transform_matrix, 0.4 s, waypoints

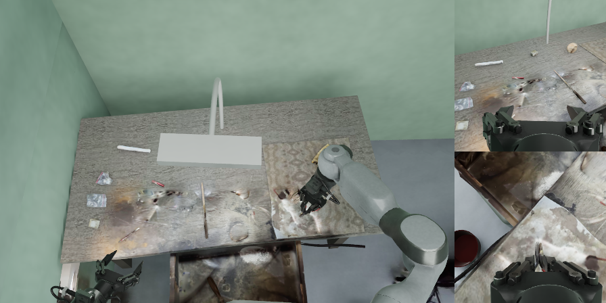R 511 -236 63, -20 12 -97, 64 76 -4, 18. L 291 324 221, 77 -24 -59, -29 -96 1, 89. Camera 65 9 1406, 45 3 -89, 5 -100 -1
right matrix: -0.737 0.644 -0.204 0.511 0.633 0.764 0.122 -0.236 0.235 -0.040 -0.971 0.063; gripper: 0.018
left matrix: 0.568 -0.290 0.770 0.291 -0.167 -0.957 -0.238 0.324 0.806 0.007 -0.592 0.221; gripper: 0.089

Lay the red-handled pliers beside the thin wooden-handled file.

right matrix: -0.418 0.873 -0.251 0.511 0.794 0.486 0.365 -0.191 0.441 -0.047 -0.896 0.073; gripper: 0.000
